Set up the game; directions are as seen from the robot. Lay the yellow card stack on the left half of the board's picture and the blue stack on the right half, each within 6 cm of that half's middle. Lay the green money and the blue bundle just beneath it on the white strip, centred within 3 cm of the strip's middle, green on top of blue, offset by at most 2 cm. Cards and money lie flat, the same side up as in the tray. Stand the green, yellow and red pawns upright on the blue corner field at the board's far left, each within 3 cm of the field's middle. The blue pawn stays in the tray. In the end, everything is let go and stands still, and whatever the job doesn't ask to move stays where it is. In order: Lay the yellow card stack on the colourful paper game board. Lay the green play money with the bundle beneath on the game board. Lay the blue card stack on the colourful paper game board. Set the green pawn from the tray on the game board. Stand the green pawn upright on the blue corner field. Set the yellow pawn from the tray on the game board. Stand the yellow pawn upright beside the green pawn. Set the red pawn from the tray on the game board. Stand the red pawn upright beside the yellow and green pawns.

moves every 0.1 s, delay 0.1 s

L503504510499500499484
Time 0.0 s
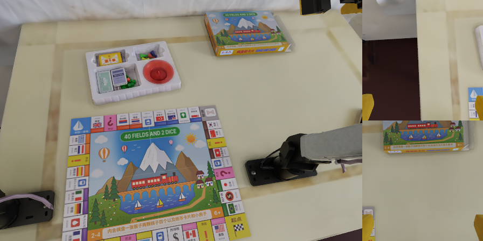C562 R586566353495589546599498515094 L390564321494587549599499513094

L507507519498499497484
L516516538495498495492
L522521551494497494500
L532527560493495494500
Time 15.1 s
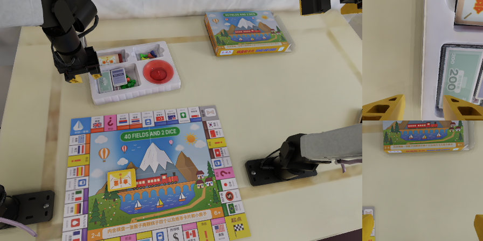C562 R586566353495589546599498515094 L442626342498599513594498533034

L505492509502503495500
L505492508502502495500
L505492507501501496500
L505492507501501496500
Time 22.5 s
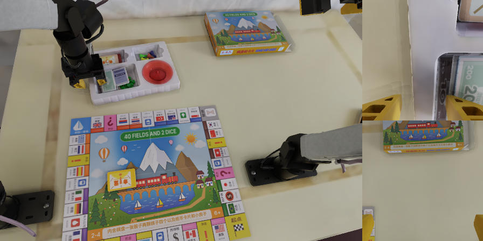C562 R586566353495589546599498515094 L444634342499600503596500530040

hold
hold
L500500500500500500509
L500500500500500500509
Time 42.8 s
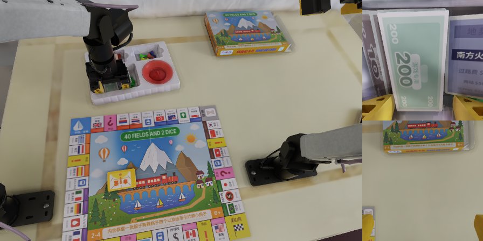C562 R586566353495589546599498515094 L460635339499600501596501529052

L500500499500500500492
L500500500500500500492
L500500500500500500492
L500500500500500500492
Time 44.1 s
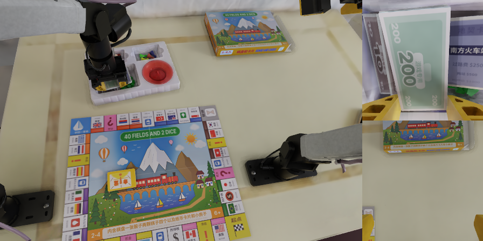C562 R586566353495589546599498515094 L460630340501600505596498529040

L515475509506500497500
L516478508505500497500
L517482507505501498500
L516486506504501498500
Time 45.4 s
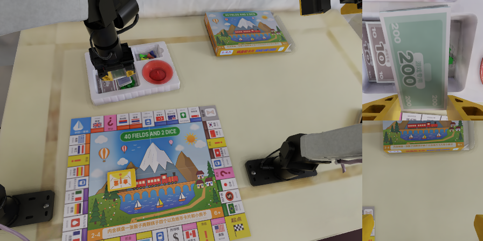C562 R586566353495589546599498515094 L466623343504599510595494530040

L505496502
L502498502
hold
hold
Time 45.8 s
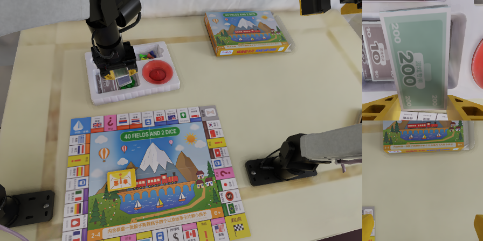C562 R586566353495589546599498515094 L468621343505599511595492529040

hold
hold
hold
L507497492501504500500
L514493485501509500500
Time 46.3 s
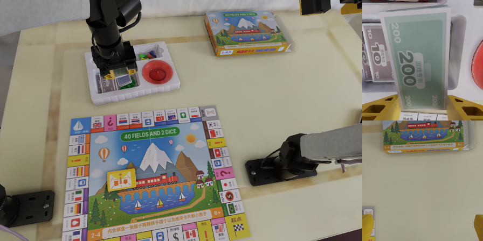C562 R586566353495589546599498515094 L468621344504599511595493529040

L527492467501518500500
L535491454501526500500
L537490436500534500500
L538488429501539500500
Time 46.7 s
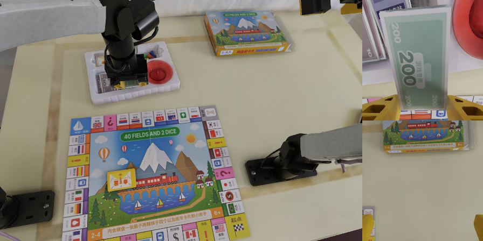C562 R586566353495589546599498515094 L478622332504600509599495511040

L535490425501542500500
L532492424501543500500
L525494422500543500500
L520494422500544500500
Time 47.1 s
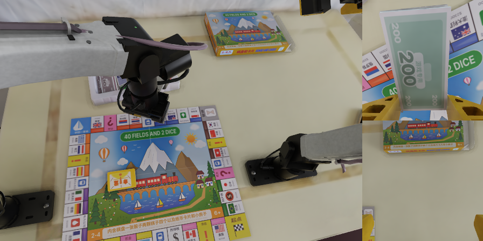C562 R586566353495589546599498515094 L491621306504600506594498467040

L512494421500544499500
L507494421500544499500
L500497421499544500500
L497499422499545501500
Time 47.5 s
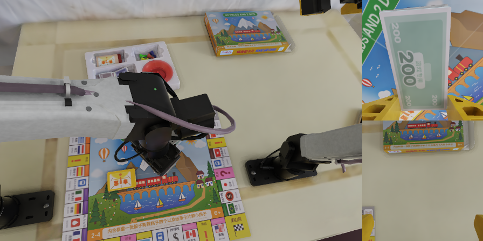C562 R586566353495589546599498515094 L496621279504600503569500427040

L489508426499544502500
L484515429498542502500
L482519446498534501500
L484520460498527500500
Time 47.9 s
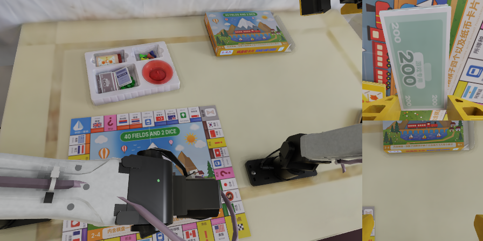C562 R586566353495589546599498515094 L494626253500600502529502404040

L488520479498517499500
L492521490498510499500
L493518497498505500500
L492516498498503501500
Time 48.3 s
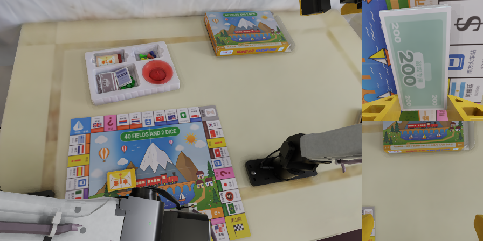C562 R586566353495589546599498515094 L493633246501600501512501401040

L491515498498502502500
L491515498498502502500
L492512498498502502500
L492509498498502502500
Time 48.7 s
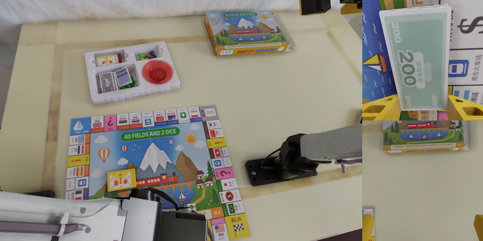C562 R586566353495589546599498515094 L493636246502600501511501401040

L492506498498502502500
L492506498498502502500
L492506498498502502500
L494504498
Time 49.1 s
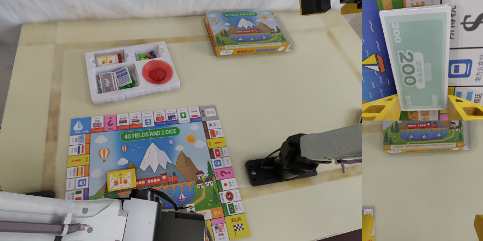C562 R586566353495589546599498515094 L492637246501600501511501401040

L497502499
hold
hold
hold
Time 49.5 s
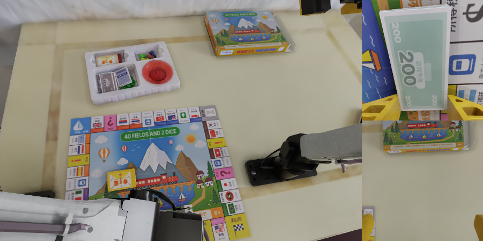C562 R586566353495589546599498515094 L491638246500600501509501400040

hold
hold
hold
L500499500500500499514
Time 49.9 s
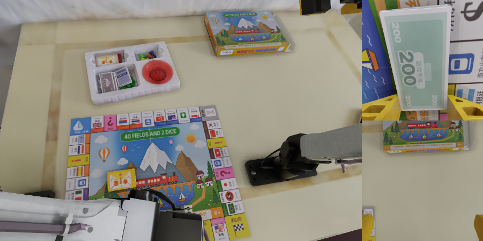C562 R586566353495589546599498515094 L491638246500600500509500400040

L500499500500500499514
L500499500500500500509
hold
hold
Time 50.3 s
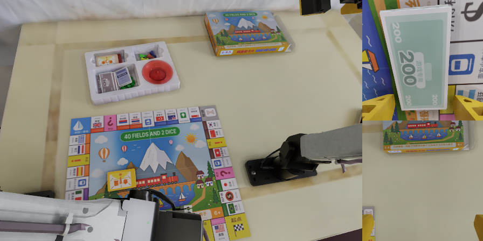C562 R586566353495589546599498515094 L491638246500600500509500400053

hold
L505482500500500494500
L510466499499500488500
L512461503499498486500
L511465507499496488500
L511474520499488493500
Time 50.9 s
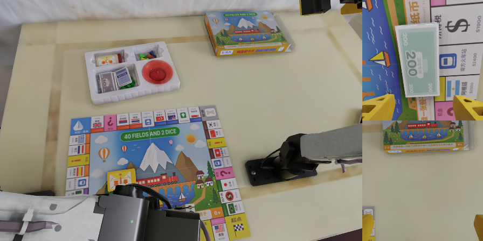C562 R586566353495589546599498515094 L494630245511599499509498400053

L514476533498481495500
L519475552498471493500
L523475564497465491500
L517482574497460492500
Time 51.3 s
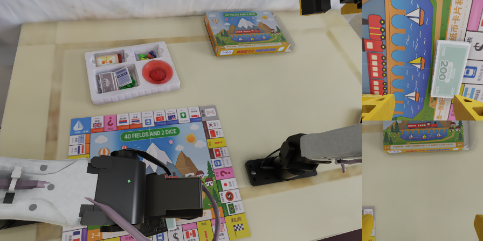C562 R586566353495589546599498515094 L496625258515599500529496404053

L513487577496458493500
L506494578496458495500
L502498579495458495500
L495497579496459494500
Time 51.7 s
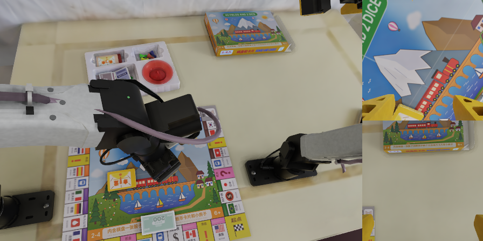C562 R586566353495589546599498515094 L498621284520598505567490427053

L491496579496459493500
L485495578497460493500
L481496578497460493500
L474497576497461493500
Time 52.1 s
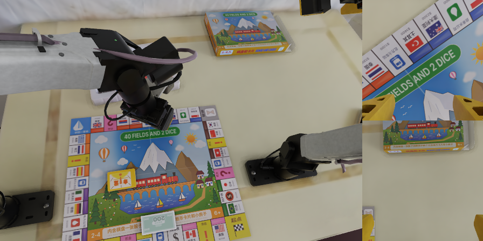C562 R586566353495589546599498515094 L493621307522597511589485458053

L469498575498461493500
L465500571498463493500
L464502569499464493500
L465506559499468493500
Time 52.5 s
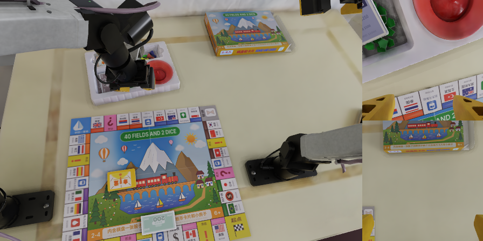C562 R586566353495589546599498515094 L479621335521596518597478502053

L466509551499471494500
L475509537499478495500
L484506529499484496500
L494502518500491497500
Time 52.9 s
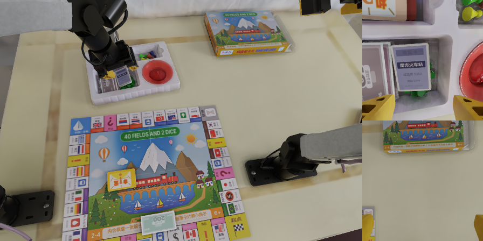C562 R586566353495589546599498515094 L468624349520595523592474530053

L500500512501494498500
L502499509501496498500
L502499508501497499500
L502499508
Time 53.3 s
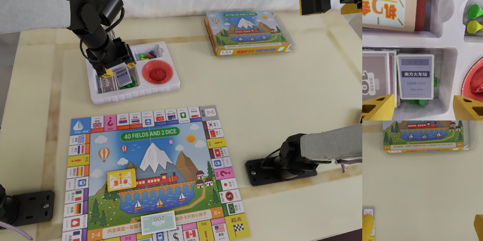C562 R586566353495589546599498515094 L466625351520595523590473534053

L502499508
L501500507
L500500505
L500500503
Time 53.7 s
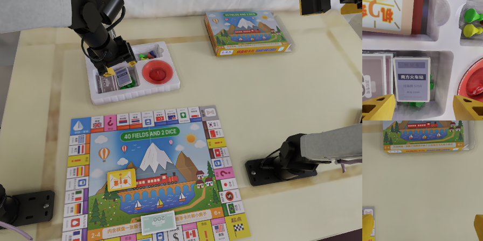C562 R586566353495589546599498515094 L467624352520595524589472535053

hold
hold
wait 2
L499506500499501500500
L498512500497502501500
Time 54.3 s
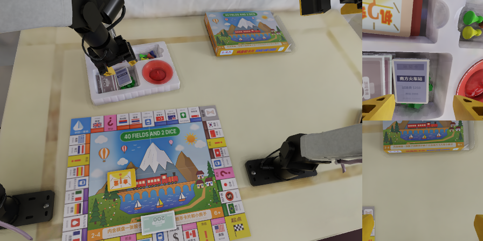C562 R586566353495589546599498515094 L467624353521595524589472536053

L497517499496503501500
L498517497496504502500
L499512497497504501500
L500509497498504501500
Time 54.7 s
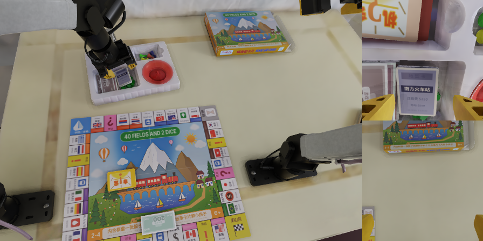C562 R586566353495589546599498515094 L466629353519596521590474536053

L501508497498503500500
L501507497498503500500
L500507497498503500500
L500507497498503501500
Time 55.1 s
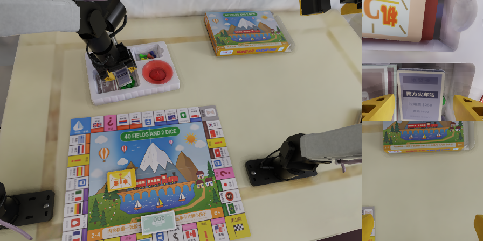C562 R586566353495589546599498515094 L466632353518596519590476536053

L500507497498503501500
L500506497498502501500
L501504497
L500503496
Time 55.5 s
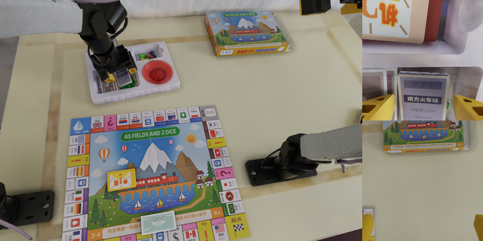C562 R586566353495589546599498515094 L466634353518597518590477536053

L500502496
L500502496
L500502496
L500502496
L500502496
L500502496
L500502496
L500502497
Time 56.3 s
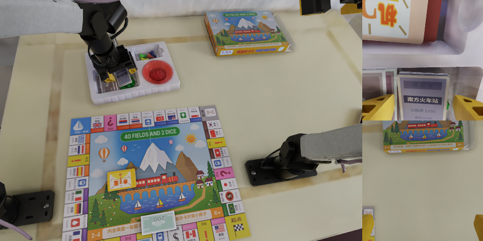C562 R586566353495589546599498515094 L466634353518597518591477535053

L500502497
L500502498
L500502498
L500502498
L500502498
L499502499
L499502499
L499502499
L500502498
L500501498
L499501499
L499501499
L499501499500500500495
L500501499500500500495
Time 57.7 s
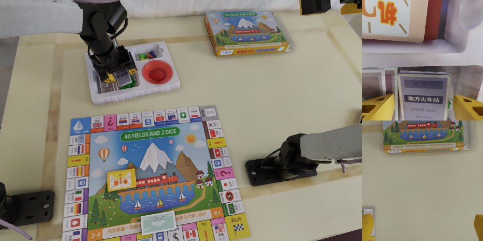C562 R586566353495589546599498515094 L466634352518597517591477535052

L500501499500500500492
L500500500500500500492
L500500500500500500492
L500500500500500500492
